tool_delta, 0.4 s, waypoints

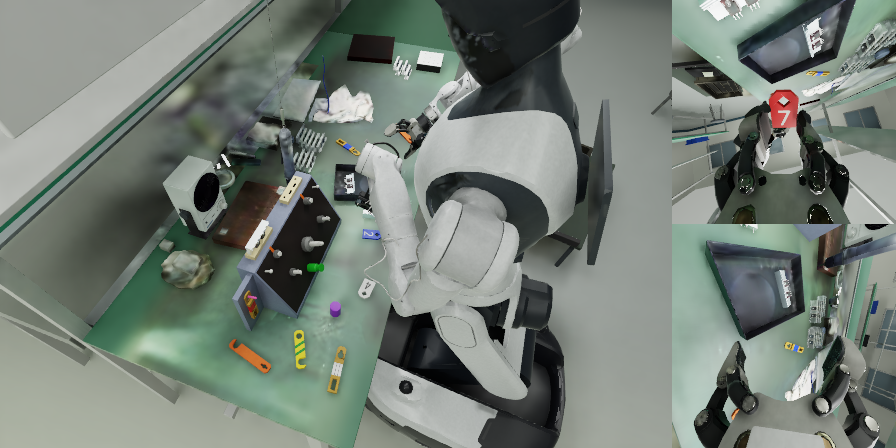R 202 856 1014, -75 61 -25, -66 -73 20, 111. L 128 811 849, 9 74 67, -91 -21 36, 34. Camera 995, 0 79 62, 100 0 0

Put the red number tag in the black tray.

R500500500500500500499 L504478617509530467466
